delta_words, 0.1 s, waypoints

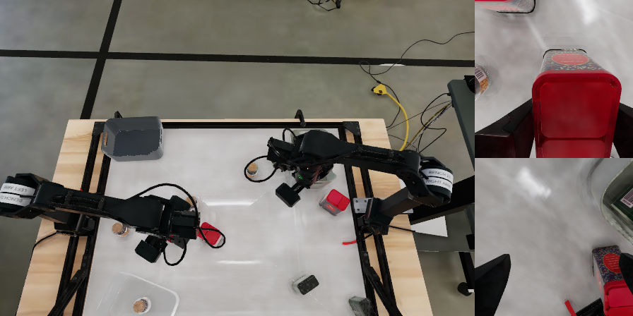R 206 807 244, 9 99 -13, 74 2 67, 79. L -187 846 128, -1 100 0, -50 0 -87, 46. Camera 931, 1 92 40, 100 -2 0

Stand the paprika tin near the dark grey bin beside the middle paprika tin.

R right 9 down 7 near 154 tipnear 5 ccw 29 tipright 5 open 1 L right 1 up 1 near 4 tipaway 0 close 12
